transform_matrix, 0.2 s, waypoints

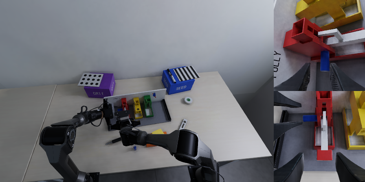R 300 92 111, 70 11 -71, 11 -99 -5, 46. L 392 156 89, 52 -62 -59, -79 -9 -60, 29. Camera -77 17 874, 62 -1 -79, -6 -100 -3
right matrix: 0.707 0.113 0.699 0.300 0.048 -0.993 0.111 0.092 0.706 -0.045 -0.707 0.111; gripper: 0.046
left matrix: -0.315 -0.794 0.520 0.392 -0.783 -0.093 -0.615 0.156 0.536 -0.601 -0.592 0.089; gripper: 0.029

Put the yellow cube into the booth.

right matrix: 0.732 0.103 0.673 0.290 0.070 -0.995 0.076 0.085 0.678 -0.008 -0.735 0.094; gripper: 0.047
left matrix: -0.298 -0.803 0.516 0.383 -0.796 -0.089 -0.599 0.167 0.527 -0.589 -0.613 0.087; gripper: 0.030
